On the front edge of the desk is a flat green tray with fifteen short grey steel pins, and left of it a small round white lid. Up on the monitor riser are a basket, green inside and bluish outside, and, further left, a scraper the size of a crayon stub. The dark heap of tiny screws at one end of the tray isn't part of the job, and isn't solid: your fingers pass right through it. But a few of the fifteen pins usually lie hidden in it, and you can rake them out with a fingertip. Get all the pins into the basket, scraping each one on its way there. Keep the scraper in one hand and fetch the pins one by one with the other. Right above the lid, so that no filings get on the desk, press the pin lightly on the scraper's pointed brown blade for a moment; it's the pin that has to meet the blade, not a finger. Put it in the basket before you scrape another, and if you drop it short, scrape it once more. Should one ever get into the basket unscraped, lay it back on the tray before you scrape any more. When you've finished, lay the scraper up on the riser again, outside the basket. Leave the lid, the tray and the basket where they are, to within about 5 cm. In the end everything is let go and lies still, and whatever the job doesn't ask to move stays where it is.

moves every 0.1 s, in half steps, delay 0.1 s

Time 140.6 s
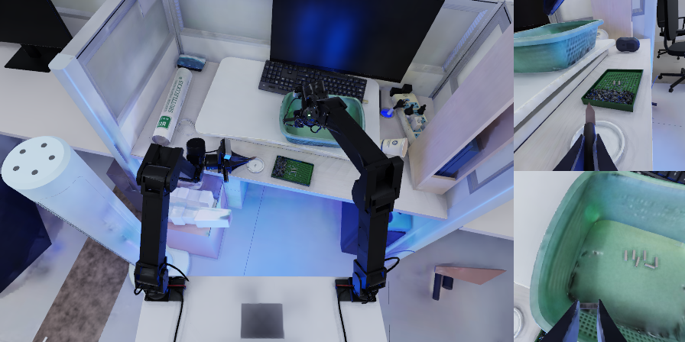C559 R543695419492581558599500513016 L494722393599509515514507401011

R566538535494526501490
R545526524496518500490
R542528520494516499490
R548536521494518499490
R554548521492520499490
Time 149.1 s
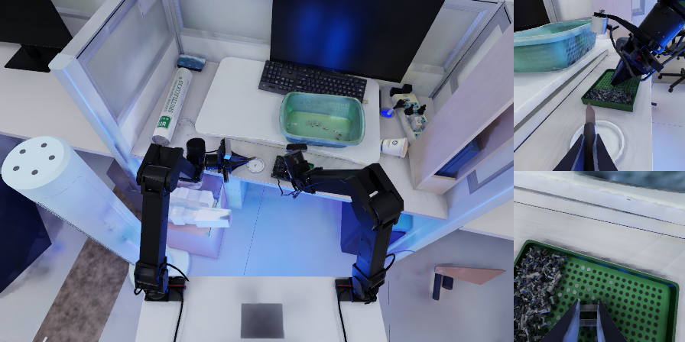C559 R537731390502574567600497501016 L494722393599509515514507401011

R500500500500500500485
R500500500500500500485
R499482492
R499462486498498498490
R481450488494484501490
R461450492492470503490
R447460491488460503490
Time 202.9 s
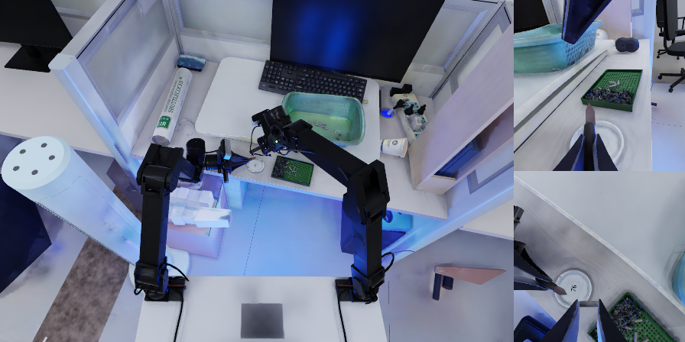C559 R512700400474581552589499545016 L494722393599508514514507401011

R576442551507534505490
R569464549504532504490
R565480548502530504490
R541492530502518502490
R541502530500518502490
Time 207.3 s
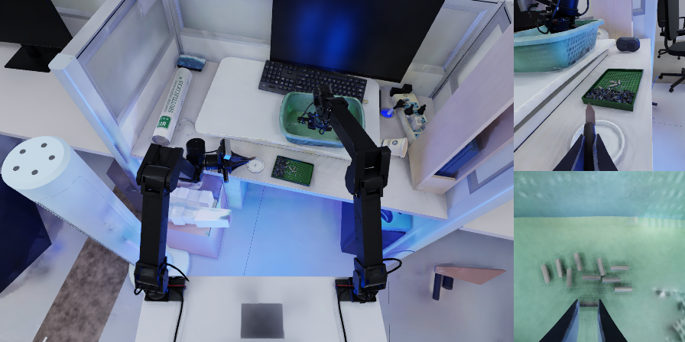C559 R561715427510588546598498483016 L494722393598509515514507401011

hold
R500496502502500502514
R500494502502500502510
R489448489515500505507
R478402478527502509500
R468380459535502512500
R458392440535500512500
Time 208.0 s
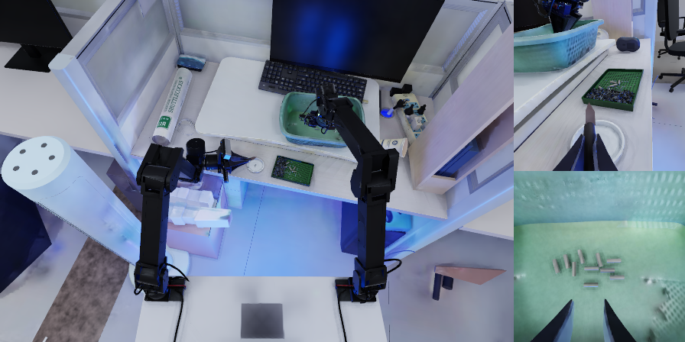C559 R559701423508581558598504481025 L494722393598509515514507401011

R461438430525498509500
R465462435519498508500
R470476439515498507500
R480482460511498505500
R478496460511496505500
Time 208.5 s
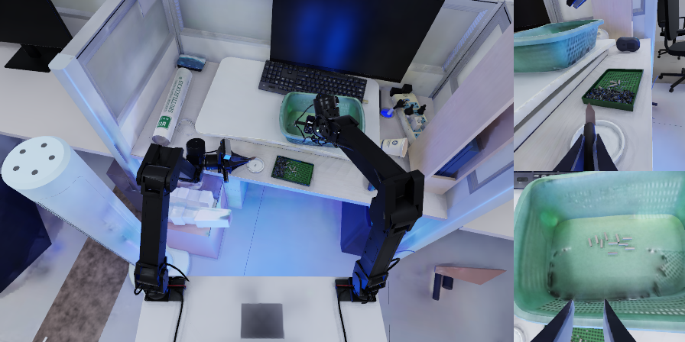C559 R550691407502573568598512485025 L494722393598509515514507401011

R473516449508494503500
R469524437506494503500
R476512460506496503500
R481526476502498502500
R480550478498498500500
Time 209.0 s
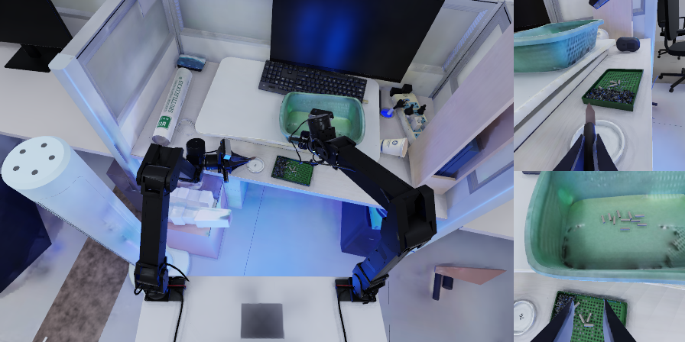C559 R546695396498570571598514489025 L494722393598509515514507401011

R477568470496496498500
R480548478
R484550484496498496500
R484560486493498495500
R482574480489496493500
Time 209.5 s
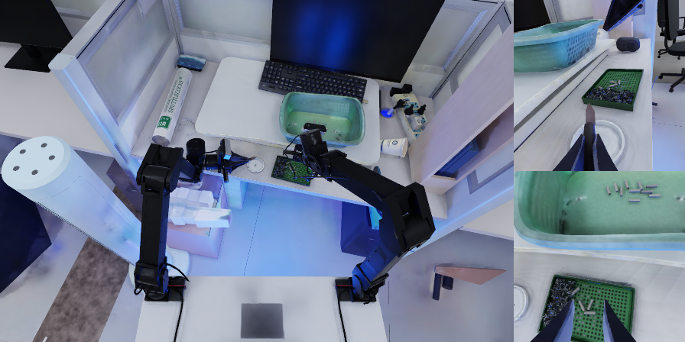C559 R542709390498574568599512490025 L494722393598509515514507401011

R484556484493498495500
R487546489496498496500
R489542491496498496500
R491542489494498497500
R491534491494498497500
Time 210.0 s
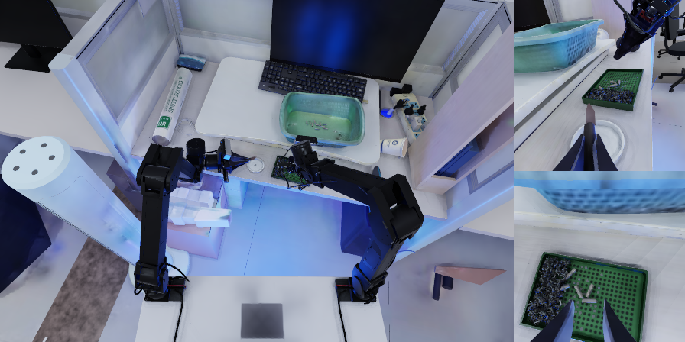C559 R539720387499577564599508492025 L494722393598509515514507401011

R493528493
R495526494498498496500
R495522494
R495522494496498496500
R495520494
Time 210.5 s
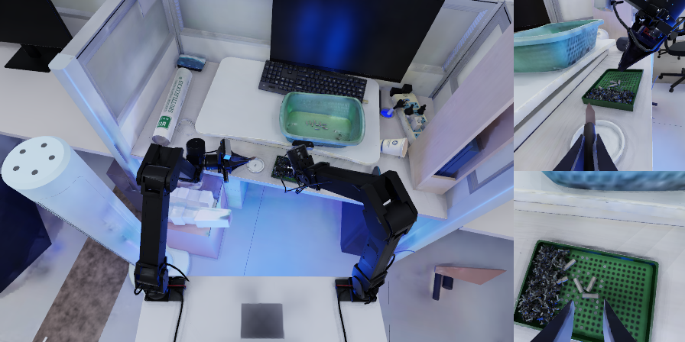C559 R538724385500579562600506493025 L494722393598509515514507401011

R495520494
R497516494
R500512496
R500508496
R500506498
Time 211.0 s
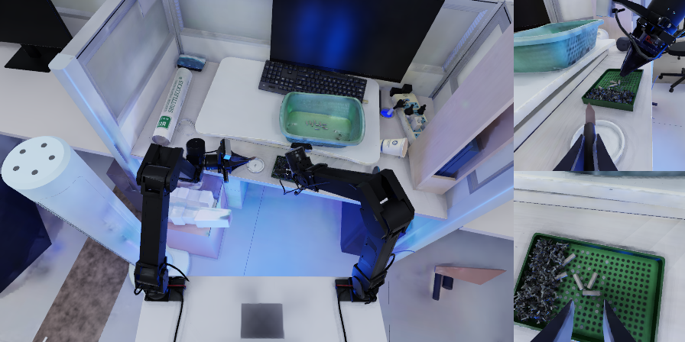C559 R537726385500579561600505493025 L494722393598509515514507401011

R500506498
R500508498
R500508498
R500506498
R500506498
R500506498
R500506498
R500506498
R500506498
R500504498
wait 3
R500508500498500498500
R500514502496500496500
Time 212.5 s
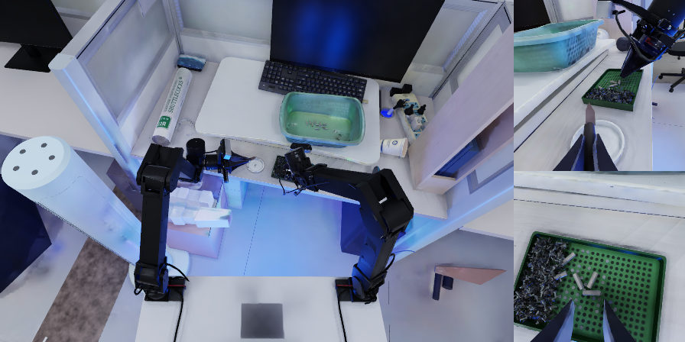C559 R537727385501580561600505493025 L494722393598509515514507401011

R501514506
R501512508
R501512508498500498500
R499512508498500498500
R499512508498502498500
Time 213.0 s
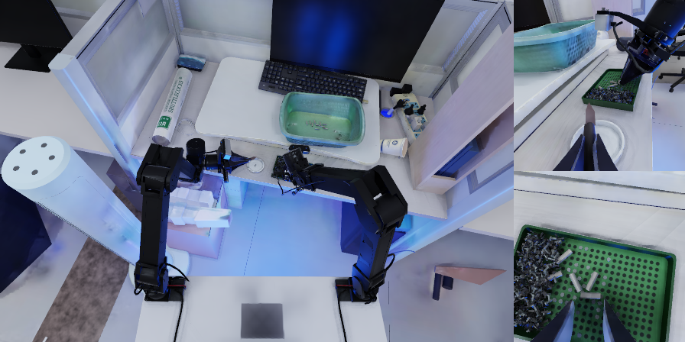C559 R537731386502581559600503493025 L494722393598509515514507401011

R501508506
R502510502496500498500
R500500500500500500500
R500500500
hold
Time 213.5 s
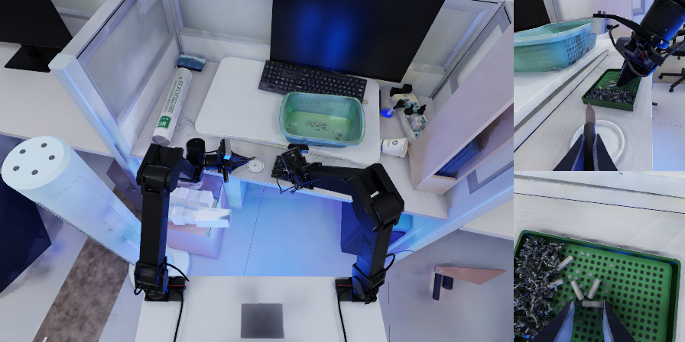C559 R536731387503581559600502492025 L494722393598509515514507401011

hold
R502502500500500500475
R502502500500500500475
R500500498498500500485
R500500498498500500485
R500502498498500500485
R501482492
R503464486494500501490
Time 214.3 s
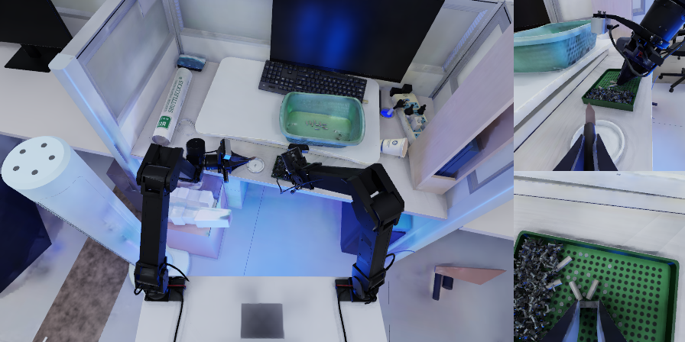C559 R537731387504581559600502492016 L494722393598509515514507401011

R483448494496486502490
R460444502498470504490
R444456506498460502490
R442464506498458500490
R440472504498458498490
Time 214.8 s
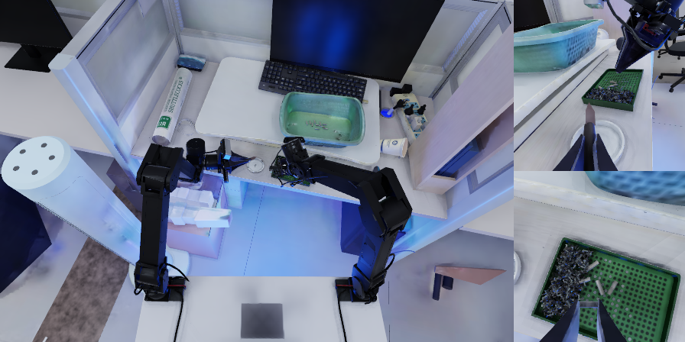C559 R529720388491581557599504510016 L494722393598509515514507401011

R440478504496458498490
R438482504496458496490
R436480505498458496490
R434482503500458496490
R438484502500462498490
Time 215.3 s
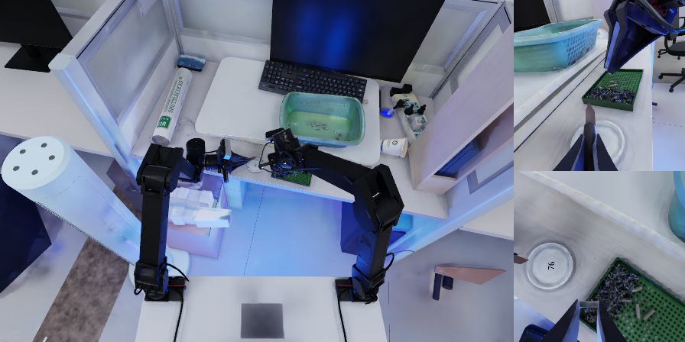C559 R515716390477582552592501539016 L494722393598509515514507401011

R454488501500470498490
R462492502500478498490
R466496503500482500490
R466496501500484500490
R472496501500486500490
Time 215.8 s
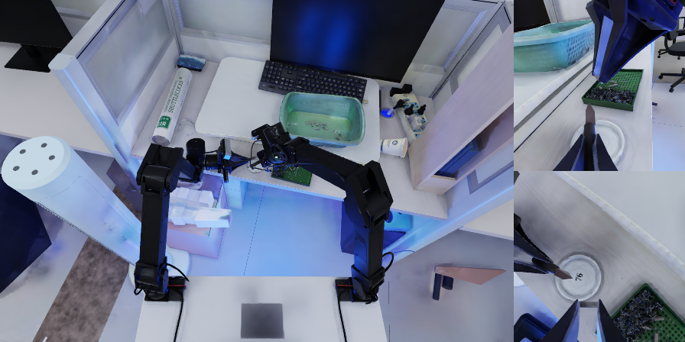C559 R507715392470582548585500553016 L494722393598509515514507401011

R476496500500488500490
R478496500498490502490
R478496500498492502490
R478496498500490502490
R480496498500490502490
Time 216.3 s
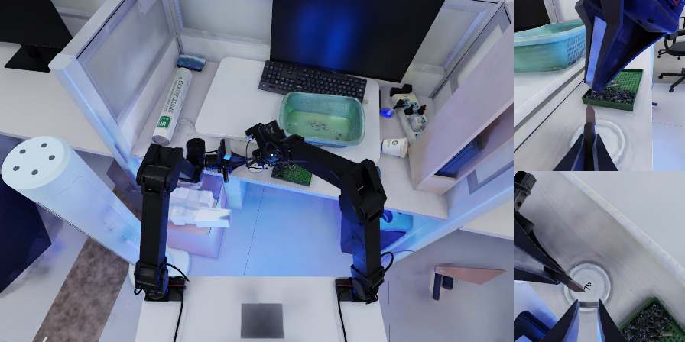C559 R503715393468582547581499558016 L494722393598509515514507401011

R486494499500492502490
R490494499
R492496497
R494496497
R494496497
R494496497
R494496497
R494496497
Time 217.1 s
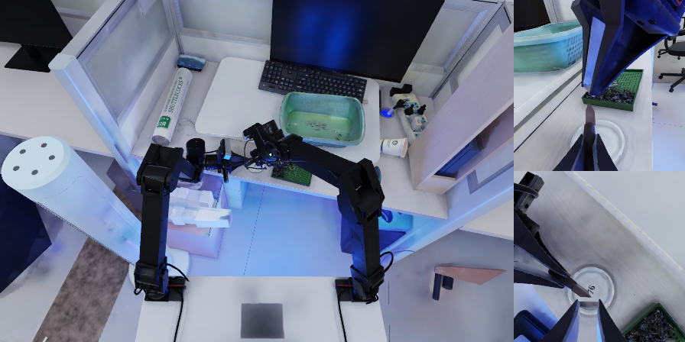C559 R502714393467582546580499560016 L494722393598509515514507401011

R494496499
R496496498
hold
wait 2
R496504502
R494508505
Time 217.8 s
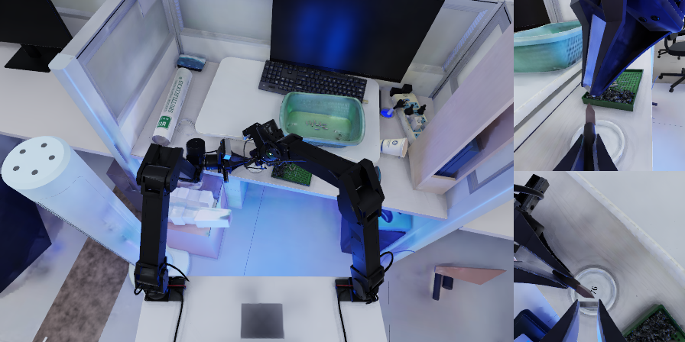C559 R501714393466582546580500561016 L494722393598509515514507401011

R493512507
R494512505
R496512504
R498514502
R500514500
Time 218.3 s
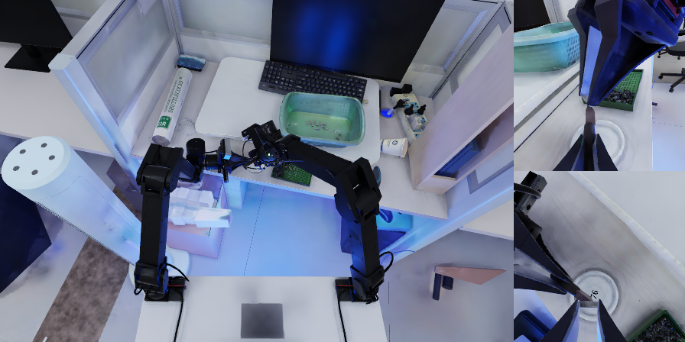C559 R500717393466582546579500561016 L494722393598509515514507401011

R502514498
R502516498
R504520496
R505522493 L502496498
R500500500500500500490 L504494498
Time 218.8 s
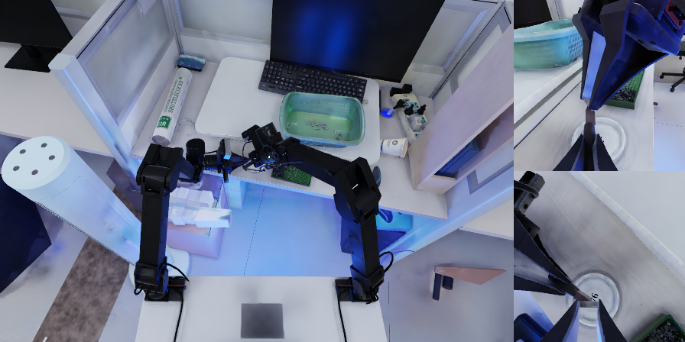C559 R500718394464581547579499561016 L494723394598510517516505401011

R500500500 L504494496
L504494496
R502506498 L504496496
R502506498 L504496496
R502510498 L504496496
R502512498 L504496496
R502512498 L504496496
R502512498 L504496496
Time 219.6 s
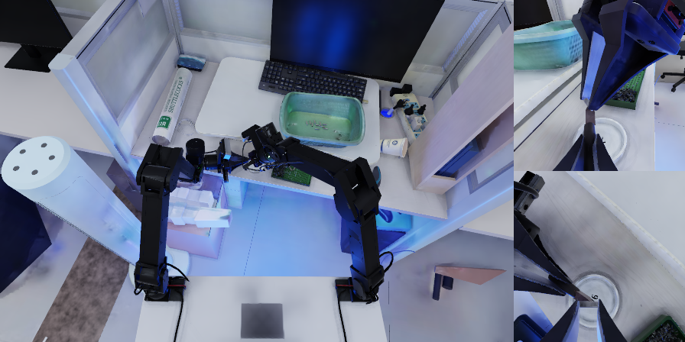C559 R500718394464581547579499561016 L494723394598509517516506402011

R502512498 L504496496
R502510498 L504496496
R524468504502506502490 L504496496
R547426511504512504490 L504498496
R563398528509516507490 L500502498
R571390545513520509490 L491510511496492504491
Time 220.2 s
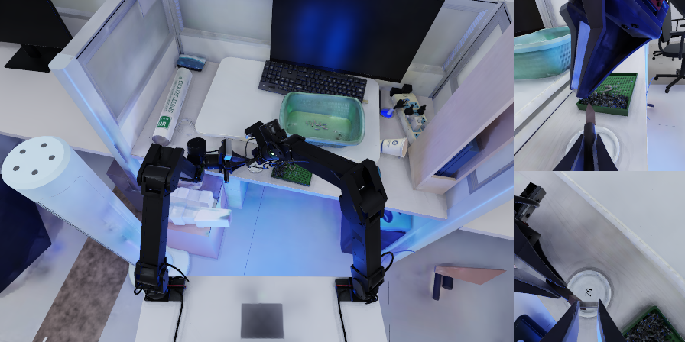C559 R506707396465578551582499557016 L496721392599507510510509401011

R578408552511522507490 L489512515496490504491
R584422558509524505490 L489512515494490505491
R578454554504524504490 L489512515494490505491
R572478551502522502490 L487514515494490505491
R567494549498520500490 L487514515496490504491
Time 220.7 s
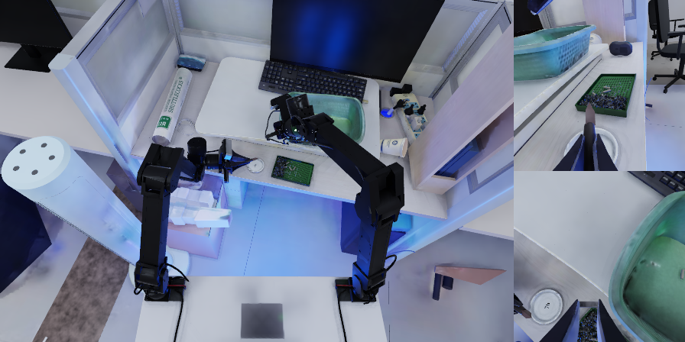C559 R524692410472573562591499542016 L496720392599507510509508401011

R546502534498514500490 L489514513496490502491
R546510534498514498490 L489514513496490502491
R552514541496516498490 L489514513496488504491
R561520548496518498490 L489518513492488505491
R552516535496514498490 L489518515492488505491
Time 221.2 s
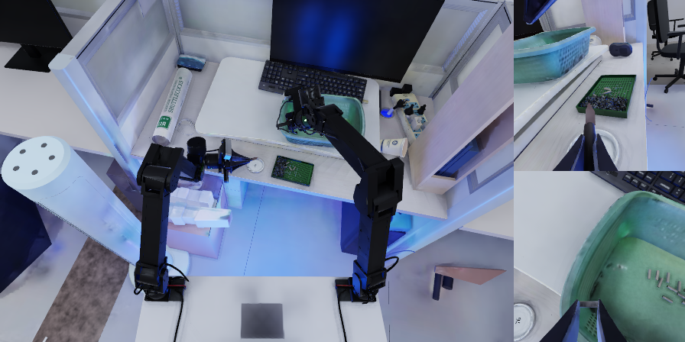C559 R535694419479575563595499532016 L496720392599506510509509401011

R550520533496514498490 L489516515494488505491
R552524537496514498490 L489516515494488505491
R559532542496516498490 L489516515494488505491
R549526531496514498490 L489516515494488505491
R547528527496512498490 L489516515494488505491
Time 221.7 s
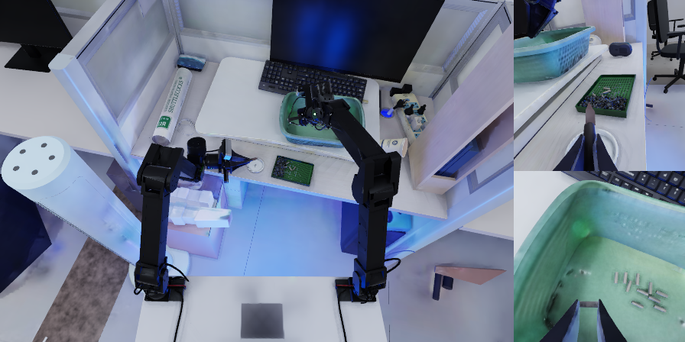C559 R547701427487578562597499522016 L496720392599506510509509401011

R551532531496514498490 L489516515494488505491
R556540533494514499490 L489516515494488505491
R549532525494512499490 L491514513494490503491
R540526520496510500490 L495508509496494502491
R534524517496510500490 L498506504
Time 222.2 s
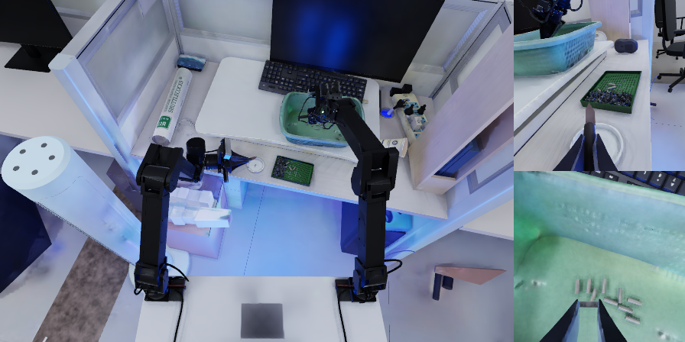C559 R557708433492580559599499515016 L494721393599508514513508401011

R529524513496508500490 L498506502
R525522509498506500490 L498504502
R525514509498506500490 L498504502
R519512510 L498504502
R515512509498504500490 L498504502
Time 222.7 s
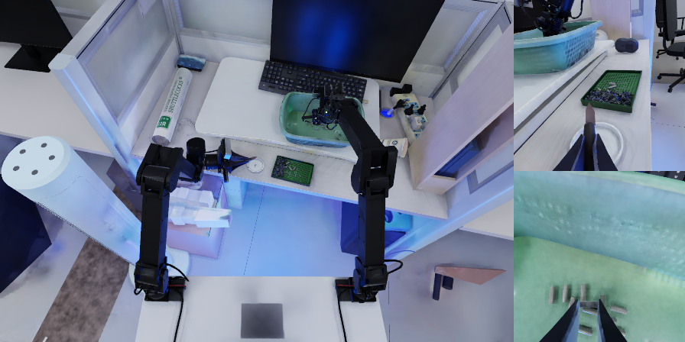C559 R562713435494582557599499511016 L494722393599508514514507401011

R515510507 L498504502
R515508507500504500490
R515508507500506500490
R511506507
R509502505
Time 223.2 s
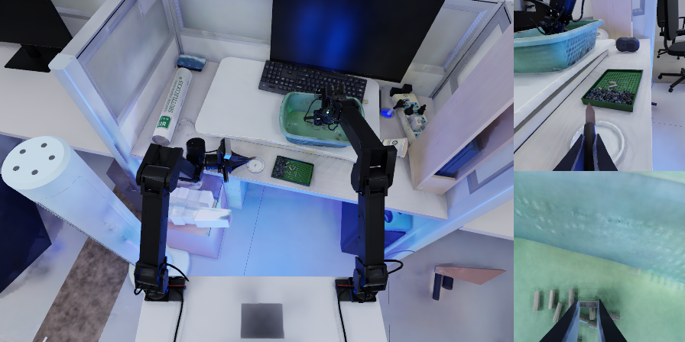C559 R564715436495582556600499510016 L494722393599509515514507401011

R508500503
R508498503
R508498503
R508498503
R506498503
R506498503
R506498503
R506498503
R506500503
R506500501
R506500501
hold
